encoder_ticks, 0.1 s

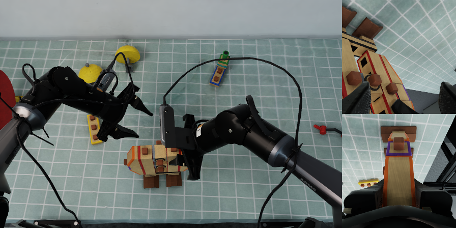R joints 42 86 -61 29 53 -64, 188 -7 166, -3 50 -87, -100 -6 0, 31. L joints -17 89 -64 -46 66 -45, 262 75 185, -4 -64 -77, 73 -54 42, 56. Camera -7 -3 852, 40 0 -92, 1 -100 0
2528,3025,1353,2373,2645,1319,31,1851,3058,1318,1526,2794,1540,56

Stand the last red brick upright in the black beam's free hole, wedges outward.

2525,3028,1363,2383,2636,1304,0,1851,3058,1318,1526,2794,1540,56
